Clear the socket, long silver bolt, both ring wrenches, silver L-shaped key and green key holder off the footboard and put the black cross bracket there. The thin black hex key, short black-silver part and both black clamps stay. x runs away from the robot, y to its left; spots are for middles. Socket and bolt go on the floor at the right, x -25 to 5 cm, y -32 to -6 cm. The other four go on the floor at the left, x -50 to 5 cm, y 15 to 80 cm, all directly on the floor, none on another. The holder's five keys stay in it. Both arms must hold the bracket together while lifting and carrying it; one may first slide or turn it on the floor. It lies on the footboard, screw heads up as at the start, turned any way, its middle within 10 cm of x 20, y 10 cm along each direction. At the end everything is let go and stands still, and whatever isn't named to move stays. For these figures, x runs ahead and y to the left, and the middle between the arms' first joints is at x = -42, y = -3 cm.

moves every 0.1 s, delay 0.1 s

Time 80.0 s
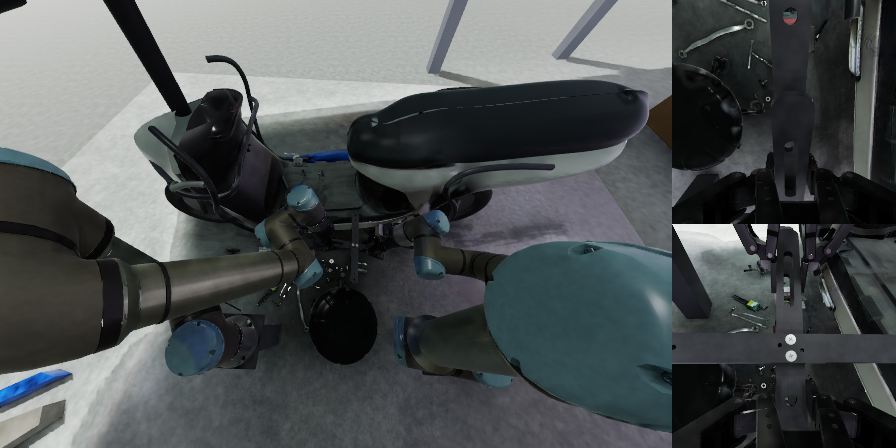C563 R525690315441580508511499599031 L494684318525597496511501599032

R453484543500517500490 L459483562501517499490
R456487545501518500490 L463485565502518500490
R462490548503520501490 L472487570502520500490
R464491550504521501490 L475489572503522500490
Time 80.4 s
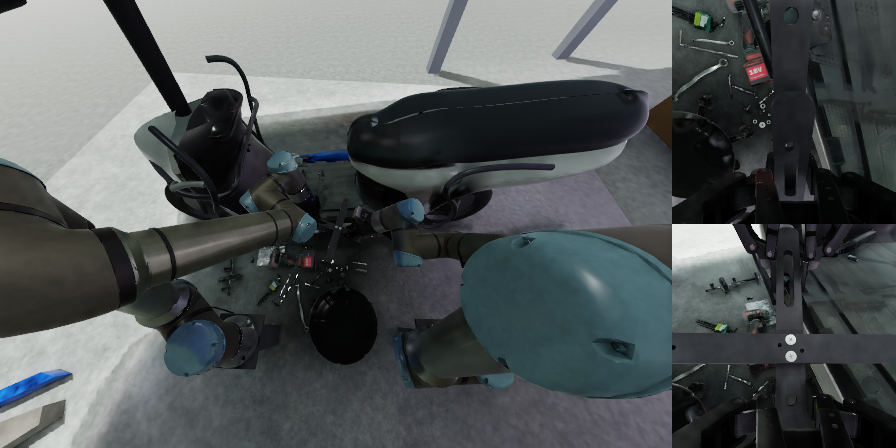C563 R509684331444580520532499595031 L479678340523597492532500595032

R467494552504523501490 L481491574504523500490
R467495553505524501490 L482492575505524500490
R469500554505524502490 L486495575505524501490
R469502555506524502490 L488498575505525501490
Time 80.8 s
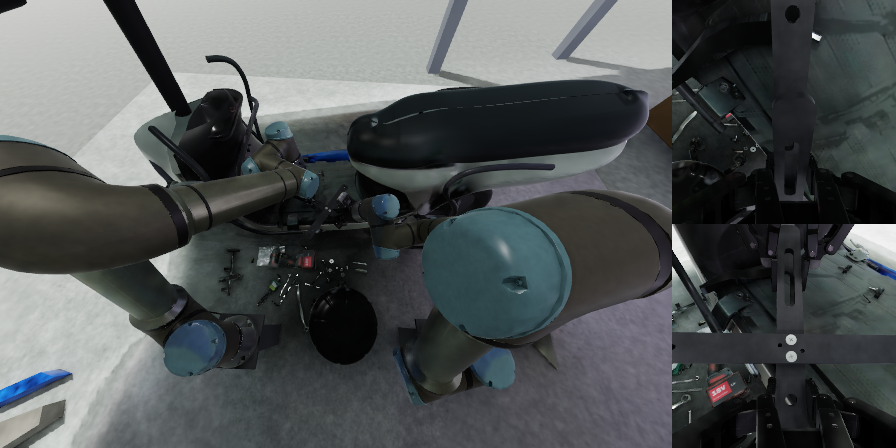C563 R497683350452578540558494581031 L472675367520597490558496582032

R473510550505522503490 L491506567505523502490
R476514545505520502490 L493511559504520502490
R484519528503513502490 L497517537503513502490
R490519518502507501490 L499519523502507501490
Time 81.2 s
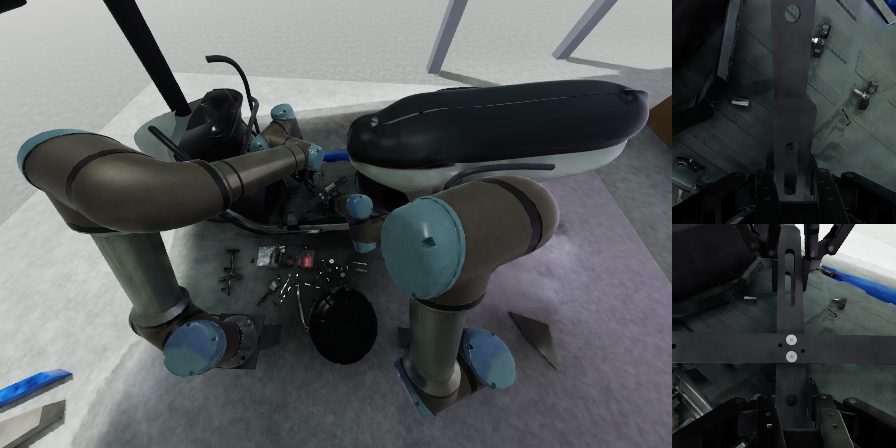C563 R488687367463574556578492562031 L469677390515598491578494563032

R496513505 L500513506
R500500500 L500500500
R500500500 L500500500
hold
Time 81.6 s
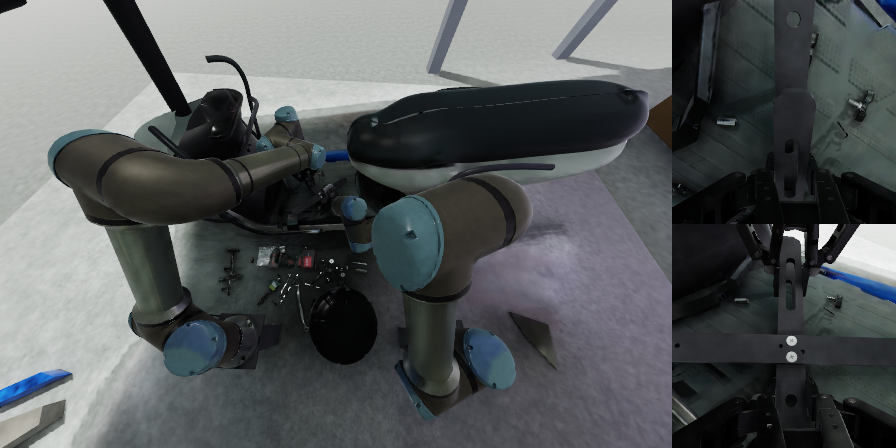C563 R487689369465574558580492559031 L469681393514599491580494559032

R502498499 L501504501
hold
hold
R500498500500500500520 L500500501499500500518
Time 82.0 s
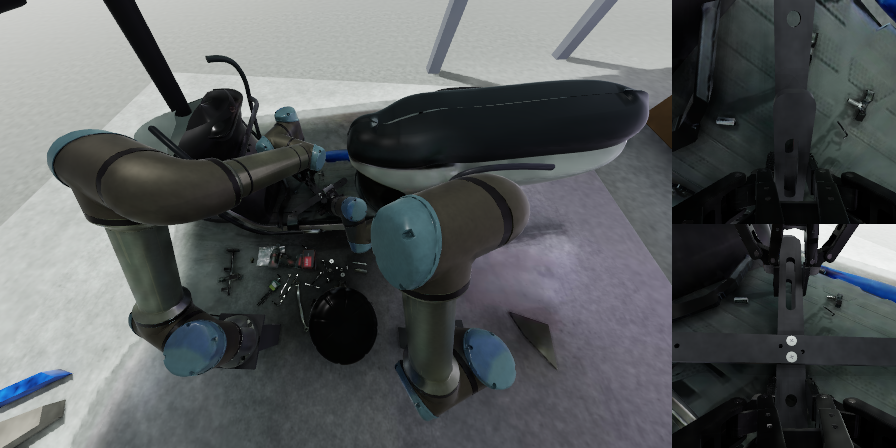C563 R488690369465573558580492559031 L469682393514599491580494559032

R500499500500500500520 L499500500499500500518
R500499500499500500520 L499500500499500500518
R500501500499500500512 L499500500500500500511
hold
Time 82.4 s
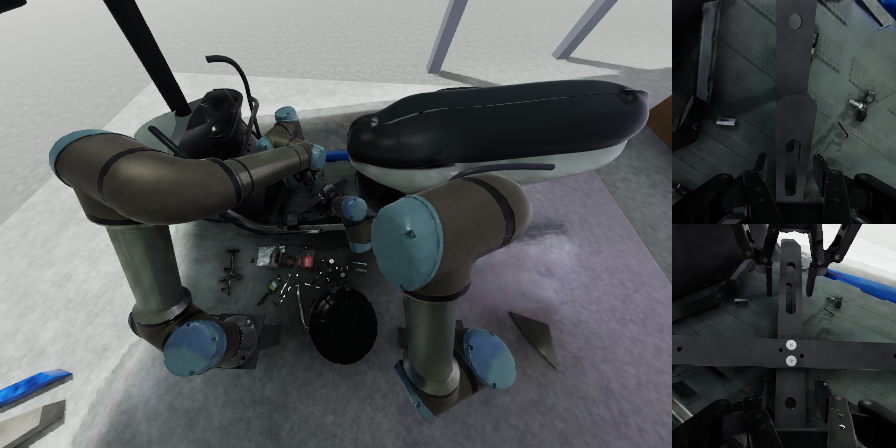C563 R488689369465574558580492559051 L469682393514599490580494559049

hold
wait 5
R505490491 L499485501
R510479483 L497470501
R510468467 L501460492
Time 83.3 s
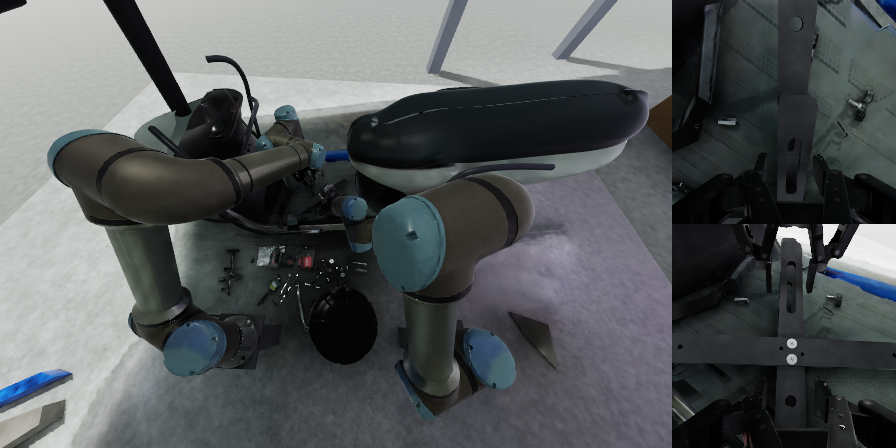C563 R488688367465574558580492559050 L468679393514599490580494559049

R506466458 L507462481
R500472456 L513470471
R497479462 L515478469
R496491478 L510490479
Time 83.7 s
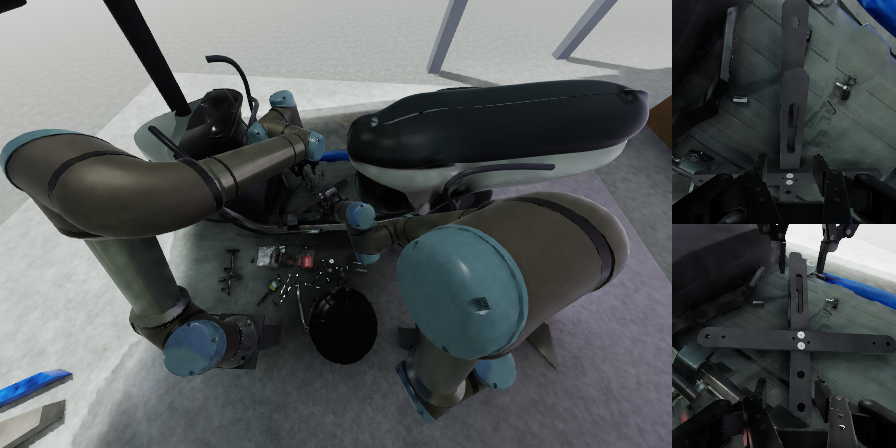C563 R490677354465574558580492559050 L471666387514599491580494559049

R498496489 L505497491
L501502499
L500502499
L500502499
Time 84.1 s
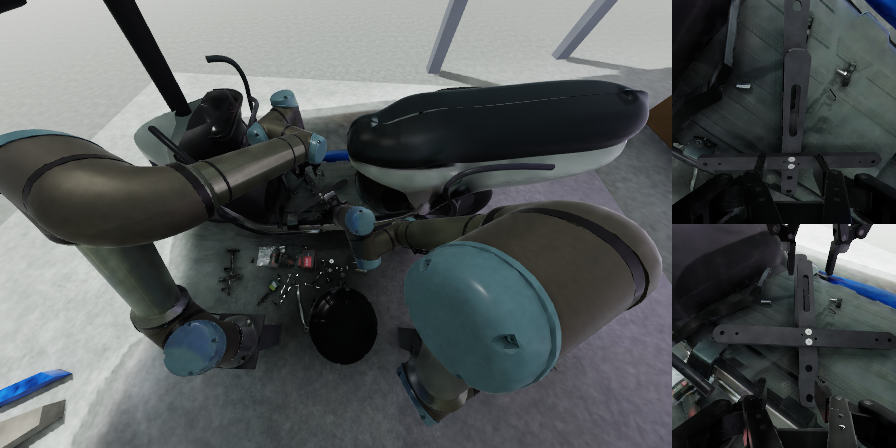C563 R490675350465574558580492559050 L473664384514599491580494559049

L500502499
hold
hold
hold
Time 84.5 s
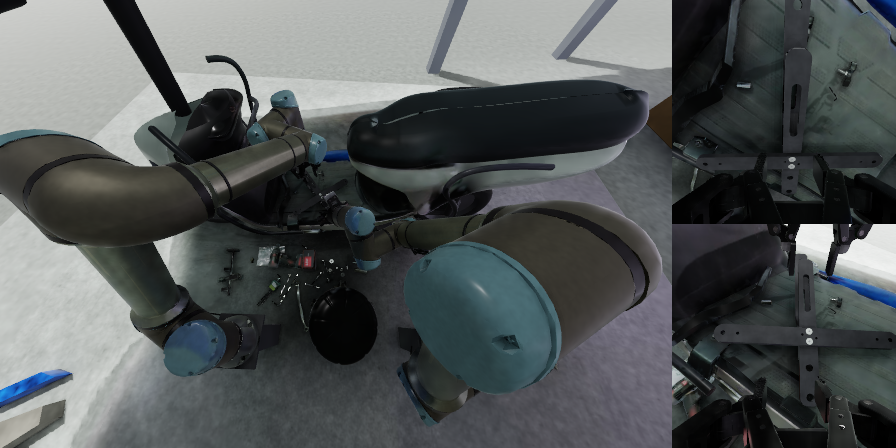C563 R490675349465574558580492559050 L473664383514599491580494559049

hold
hold
hold
hold
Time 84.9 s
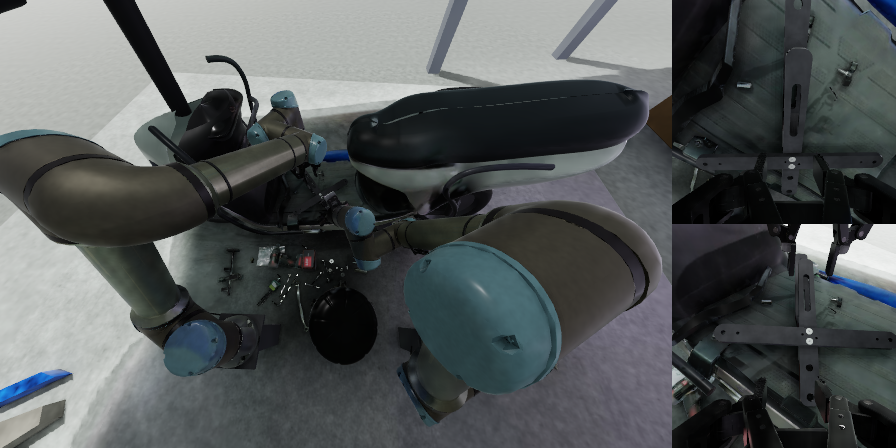C563 R490675349465574558580492559050 L473664383514599490580494559049

hold
hold
hold
hold
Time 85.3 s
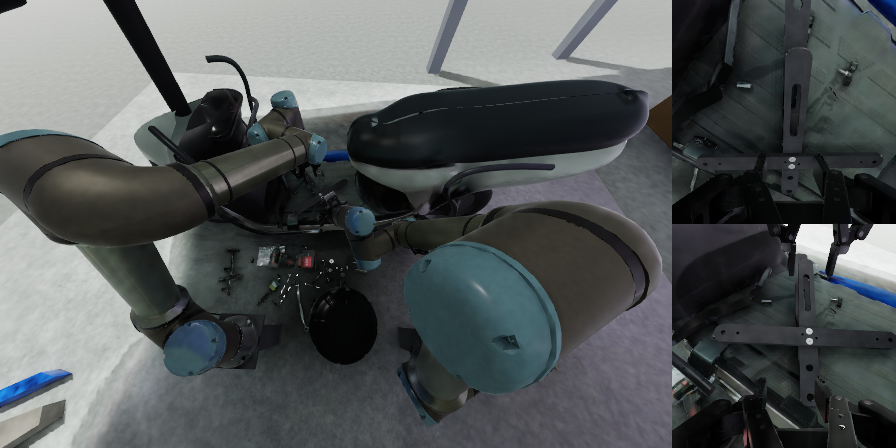C563 R490675349465574558580492559050 L473664383514599490580494559049

done
